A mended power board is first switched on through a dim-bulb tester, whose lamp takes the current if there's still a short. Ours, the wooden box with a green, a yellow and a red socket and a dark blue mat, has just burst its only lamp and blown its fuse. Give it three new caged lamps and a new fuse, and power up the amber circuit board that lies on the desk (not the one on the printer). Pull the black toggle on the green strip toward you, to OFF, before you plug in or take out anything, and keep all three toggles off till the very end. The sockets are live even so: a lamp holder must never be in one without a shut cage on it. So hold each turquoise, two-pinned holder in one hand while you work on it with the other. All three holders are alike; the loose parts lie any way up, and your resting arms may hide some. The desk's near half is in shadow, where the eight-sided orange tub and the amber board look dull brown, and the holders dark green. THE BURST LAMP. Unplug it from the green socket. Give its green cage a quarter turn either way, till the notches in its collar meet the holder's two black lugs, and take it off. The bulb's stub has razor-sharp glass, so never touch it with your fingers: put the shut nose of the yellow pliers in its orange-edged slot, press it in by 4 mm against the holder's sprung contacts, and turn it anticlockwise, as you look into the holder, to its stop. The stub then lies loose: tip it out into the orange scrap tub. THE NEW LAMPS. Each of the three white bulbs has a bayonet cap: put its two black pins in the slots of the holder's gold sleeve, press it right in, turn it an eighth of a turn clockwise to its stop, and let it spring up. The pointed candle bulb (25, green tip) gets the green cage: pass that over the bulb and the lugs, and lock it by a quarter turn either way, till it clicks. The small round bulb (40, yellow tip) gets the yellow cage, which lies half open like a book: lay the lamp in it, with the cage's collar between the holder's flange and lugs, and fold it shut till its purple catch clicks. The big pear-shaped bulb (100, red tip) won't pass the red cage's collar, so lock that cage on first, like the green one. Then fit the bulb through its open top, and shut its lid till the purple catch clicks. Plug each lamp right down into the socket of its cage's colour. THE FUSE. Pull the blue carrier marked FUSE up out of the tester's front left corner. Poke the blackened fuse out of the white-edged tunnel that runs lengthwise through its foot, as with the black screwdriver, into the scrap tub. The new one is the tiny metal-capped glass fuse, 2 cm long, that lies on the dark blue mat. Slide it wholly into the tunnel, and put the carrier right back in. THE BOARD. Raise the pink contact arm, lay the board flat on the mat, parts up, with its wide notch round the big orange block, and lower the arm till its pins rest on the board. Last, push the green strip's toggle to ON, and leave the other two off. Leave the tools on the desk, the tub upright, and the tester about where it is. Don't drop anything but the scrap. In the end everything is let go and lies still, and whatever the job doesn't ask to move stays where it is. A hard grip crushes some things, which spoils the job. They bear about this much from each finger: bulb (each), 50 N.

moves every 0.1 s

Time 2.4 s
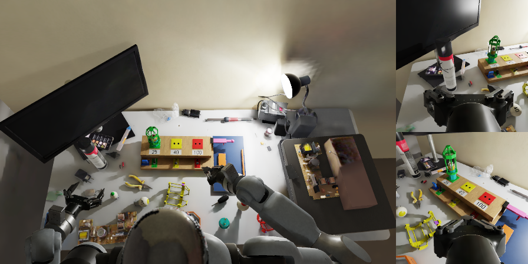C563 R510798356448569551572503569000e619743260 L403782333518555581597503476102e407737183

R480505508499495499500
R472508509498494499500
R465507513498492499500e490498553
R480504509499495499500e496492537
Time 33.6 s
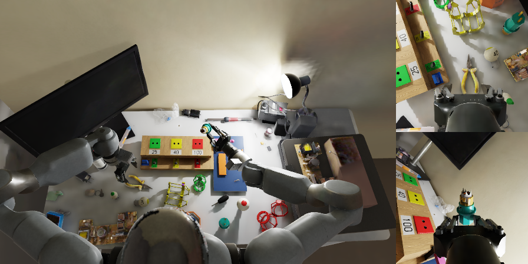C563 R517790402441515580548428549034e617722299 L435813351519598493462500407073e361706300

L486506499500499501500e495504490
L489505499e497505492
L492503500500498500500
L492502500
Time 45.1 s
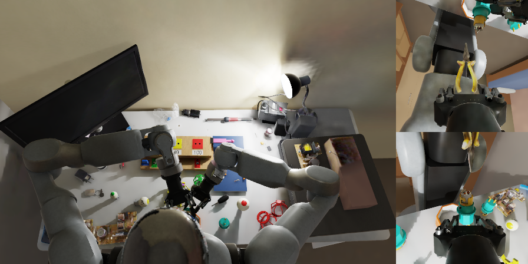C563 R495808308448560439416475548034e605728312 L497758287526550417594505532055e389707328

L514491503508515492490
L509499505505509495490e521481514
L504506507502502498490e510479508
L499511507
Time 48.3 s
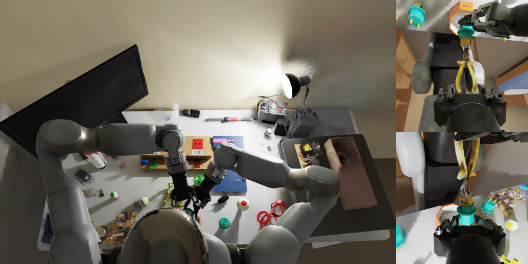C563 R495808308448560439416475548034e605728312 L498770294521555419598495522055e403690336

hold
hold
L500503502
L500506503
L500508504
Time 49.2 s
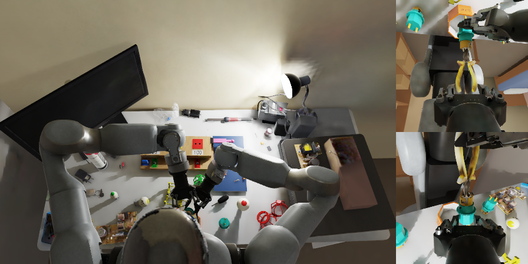C563 R496809308449561439415476548034e605728312 L498773295521554419598494521055e402692335

R497498498 L498506503501493498490
R497497498 L498506503502485495490
R497497498 L497505502502481494490
R497497498 L497505502502481494490
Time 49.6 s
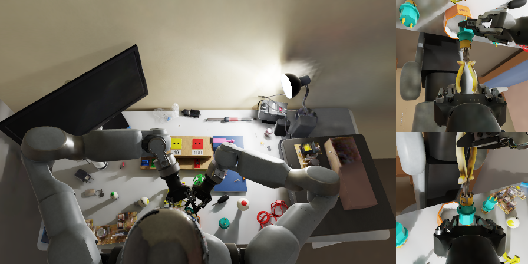C563 R496809308448561440416476548034e605728312 L499773295541553425591486540055e390693329

R497497497 L497505502502481494490e452516466
R497497497 L497505502501481494490e453519462
R497497497 L497504501501482494490
R497497497 L497505501502482494490
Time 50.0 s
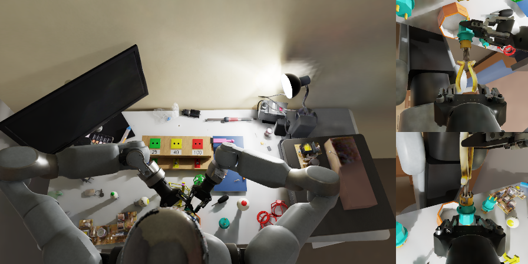C563 R496809308448561440416476548034e605728312 L499773295564548440575477561055e372699315

R497497497 L497505501502481494490
R497497497 L497505501501481494490
R497497497 L497505501501481494490e471514454
R497497497 L497505501501481494490e475513453
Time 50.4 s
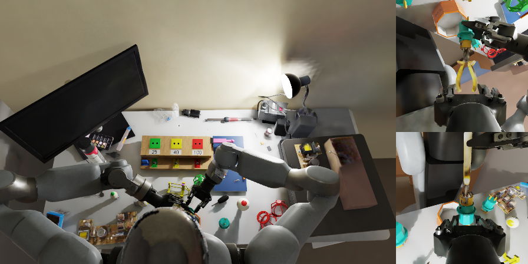C563 R496809308448561440416476548034e605728312 L499773295582540460554468578055e360702298

R497497497 L498505501500481494490
R498497497 L498505502500481494490
R498497498 L497505502500488497490
R497497498 L497505502500496500490
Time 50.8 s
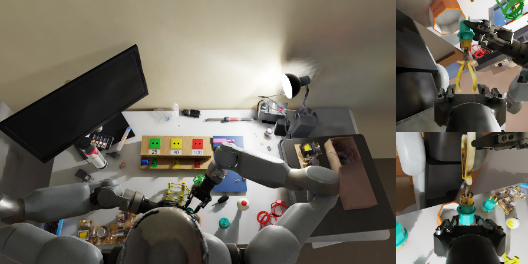C563 R496809308448561439416476548034e605728312 L499773295591533476535465587055e354704286

R498498498 L497506502
R498498499 L497506503
R498498499 L497507503
R498498499 L497507503
R498498499 L497507503
R498498499 L497507504
R498499499 L496503502500502503490
R498499499 L496500500500504505490
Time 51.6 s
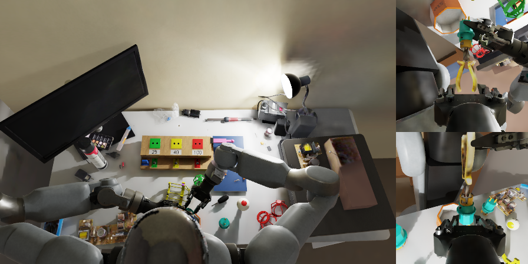C563 R495808307448560439416475548034e605728312 L499772295590534474538466586055e354704286

R499500501 L497497500500505505490
R502501501 L498494499500505503490
R503502502 L499491497501504502490
R503503502 L500489497
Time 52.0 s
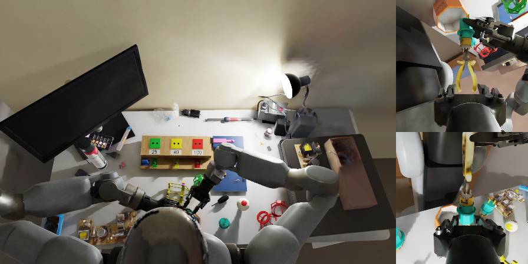C563 R494807307448559439416475548034e605728312 L498770294587538469544467584055e355702288

R503503502 L500486495
R503502502 L500484493
R502502502 L501484493
R501501501 L501483493
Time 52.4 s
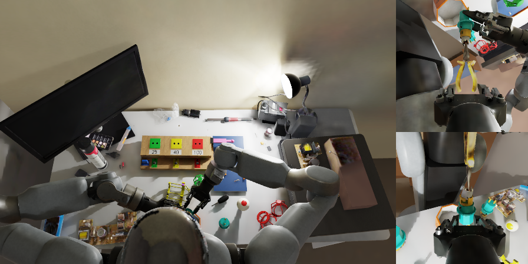C563 R495808307448560439416475548034e605728312 L498764291587538469544467584055e353701285

L501490495
L500496498
hold
hold
R498498505507499503490 L498490497499499501490
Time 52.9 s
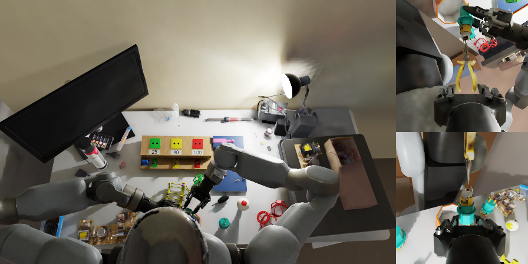C563 R495808308448561440416474547034e606728311 L498762291587538469544468584055e353700283

R497496510514498507490 L497480495498497502490
R494491510517498510490 L491489503495492505490
R494490508517498509490 L485505511492488507490
R494490503516497509490 L481514517491486508490
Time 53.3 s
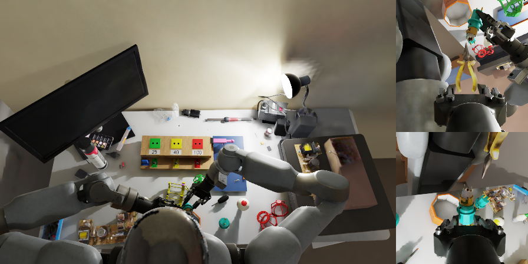C563 R494807313442568455418455536034e611726306 L494760294587543477535478591055e350698273

R493490502516497510490e515503478 L481515516491486508490
R494491501516498509490e515504477 L481514517491485508490
R494491501516498509490 L481514517490485508490
R494491500516497509490 L482514517490486508490
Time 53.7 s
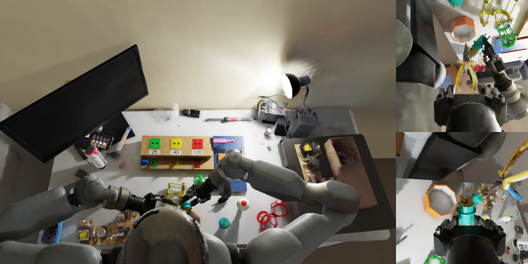C563 R492804316436570470424438520034e616726298 L486767301585552489516495599055e348697263

R494491500516497509490 L482514517491486508490
R494492499516497509490 L481514518491486508490
R495493499516497509490 L481514518491486508490
R496494498515498509490 L481514519492486509490
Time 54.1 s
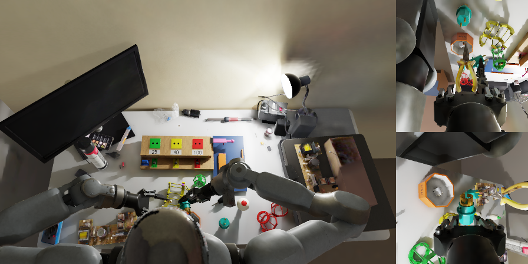C563 R490802318428568485431427500034e621726289 L479773308579561498496509599055e348696259

R496495498515498509490 L480514520492485509490
R497496497516498509490 L481513519491485508490
R497496496516498509490 L481513518491486508490
R498496495515498508490 L480514520492486508490
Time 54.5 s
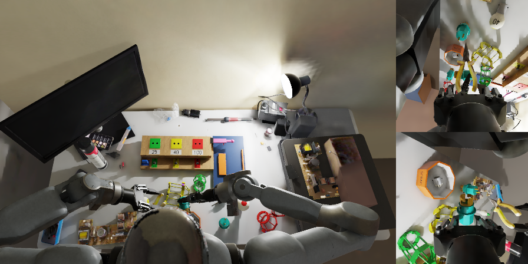C563 R489800319421561500441422479034e624724281 L471779316571570505473520594055e348696258

R497497496515498508490 L480514520492486508490
R498497494515497509490 L481515519491486508490
R499498493515497509490 L481514520491486509490
R500499493515498508490 L480514520492486509490
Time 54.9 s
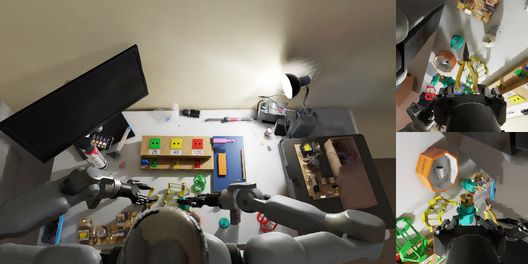C563 R488798319414549510451424457034e627722275 L463785323560580509451527583055e348696263

R500499492515498508490 L480514520492486508490
R501499492515498508490 L480515519491486508490
R501499493515498508490 L480514520491486509490
R501499493515498508490 L480514521492486509490
